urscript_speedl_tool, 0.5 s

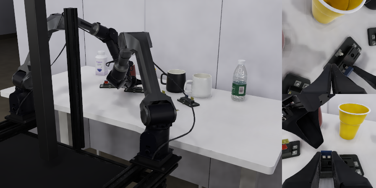R -49 455 1524, 22 35 91, 97 -1 -24, 16. L -59 450 1568, 40 91 -12, 46 -31 -83, 0. Camera 500, 0 32 95, 100 0 0

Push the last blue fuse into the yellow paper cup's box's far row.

speedl(in_tool([0.002, 0.000, 0.001, 0.00, 0.00, 0.00]), a=5) # right
rq_move(255) # right
speedl(in_tool([-0.039, -0.014, 0.053, -0.04, -0.14, -0.05]), a=5) # left
rq_move(255) # left
